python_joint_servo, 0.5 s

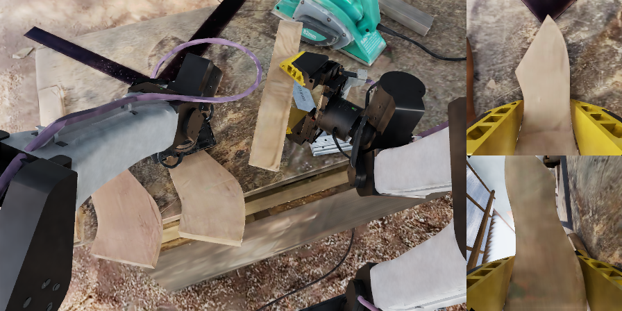R joints -22 92 21 62 -54 93, 358 -228 146, 84 54 -9, -17 10 -98, 85. L joints -41 122 85 -33 -16 -41, 386 -45 23, 43 0 -90, 5 -100 2, 62. Camera 29 -23 595, 45 -17 -87, -32 -95 1
right.servo_j([-0.379, 1.598, 0.359, 1.079, -0.944, 1.616])
right.gripper.move(0.085)
left.servo_j([-0.721, 2.133, 1.491, -0.580, -0.285, -0.722])
left.gripper.move(0.062)

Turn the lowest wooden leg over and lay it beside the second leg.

right.servo_j([-0.379, 1.598, 0.359, 1.078, -0.944, 1.615])
right.gripper.move(0.044)
left.servo_j([-0.722, 2.139, 1.501, -0.611, -0.287, -0.714])
left.gripper.move(0.021)
